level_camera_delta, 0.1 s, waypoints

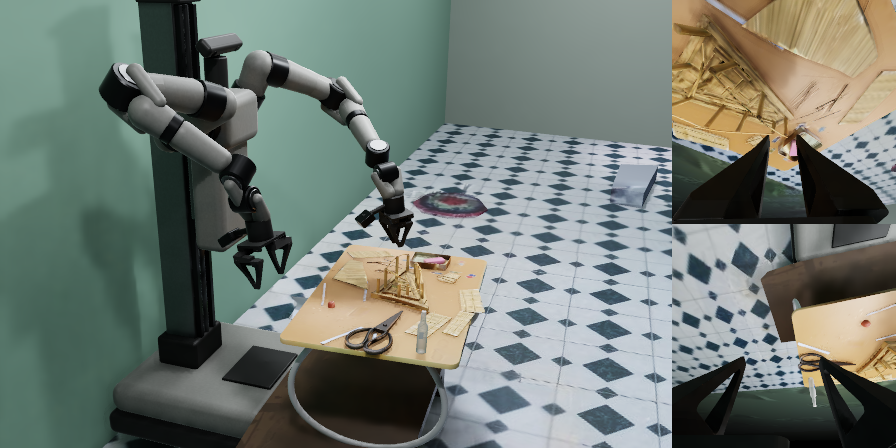R -150 665 1481, 15 99 -8, 49 -1 87, 89. L 167 722 1842, 12 99 4, -39 1 92, 32. Camera 829, 0 34 94, 100 0 0

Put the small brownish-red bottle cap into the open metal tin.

R501500500500500500500 L426497438500502499501
